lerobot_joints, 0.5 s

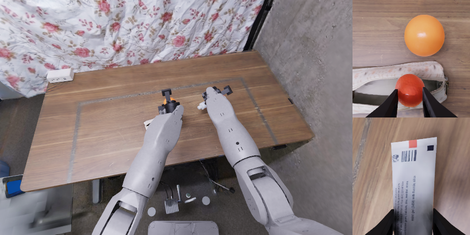R joints -26 1 15 58 -72 -3 -57, 743 -143 78, 51 -21 -84, -80 -47 -37, 43. L joints 13 3 -21 -81 49 46 -53, 651 94 107, 53 12 -84, 23 -97 0, 29. Torso joints -57. Base. Head 0 59. Camera 160 58 847, 53 0 -85, 0 -100 1
{"right_j1.pos": -25.6, "right_j2.pos": 0.6, "right_j3.pos": 15.2, "right_j4.pos": 58.4, "right_j5.pos": -71.9, "right_j6.pos": -3.4, "right_j7.pos": -56.9, "right_grip.pos": 48, "left_j1.pos": 13.3, "left_j2.pos": 2.7, "left_j3.pos": -21.1, "left_j4.pos": -81.1, "left_j5.pos": 49.3, "left_j6.pos": 46.1, "left_j7.pos": -53.0, "left_grip.pos": 32, "t1.pos": -57.4, "forward.pos": 0.0, "left.pos": 0.0, "turn_left.pos": 0.0, "pan.pos": 0.0, "tilt.pos": 58.6}

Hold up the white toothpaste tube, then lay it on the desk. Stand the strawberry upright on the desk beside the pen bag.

{"right_j1.pos": -25.6, "right_j2.pos": 0.8, "right_j3.pos": 15.2, "right_j4.pos": 58.7, "right_j5.pos": -72.0, "right_j6.pos": -3.7, "right_j7.pos": -56.6, "right_grip.pos": 41, "left_j1.pos": 13.0, "left_j2.pos": 2.2, "left_j3.pos": -20.5, "left_j4.pos": -80.9, "left_j5.pos": 48.6, "left_j6.pos": 46.3, "left_j7.pos": -52.8, "left_grip.pos": 25, "t1.pos": -57.4, "forward.pos": 0.0, "left.pos": 0.0, "turn_left.pos": 0.0, "pan.pos": 0.0, "tilt.pos": 58.6}
